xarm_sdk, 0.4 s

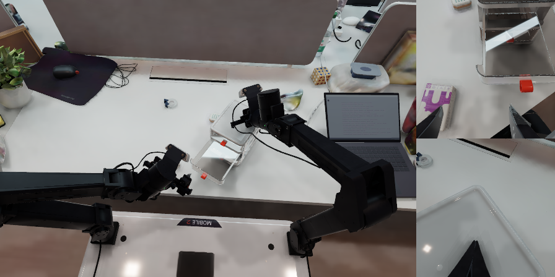R 389 -127 168, 70 33 -64, 43 -90 0, 0. L 180 81 114, 64 -39 -66, -52 -85 0, 62. Camera -164 -14 828, 55 1 -83, 5 -100 2
right.set_servo_cartesian([388.6, -126.9, 168.1, 179.5, -50.5, 25.7])
right.set_gripper_position(0)
left.set_servo_cartesian([179.6, 81.3, 114.1, 179.7, -48.9, -31.0])
left.set_gripper_position(600)

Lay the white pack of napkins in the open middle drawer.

right.set_servo_cartesian([386.0, -128.0, 163.4, 179.5, -48.9, 25.3])
left.set_servo_cartesian([198.1, 122.4, 99.5, 180.7, -38.4, -35.2])
left.set_gripper_position(699)
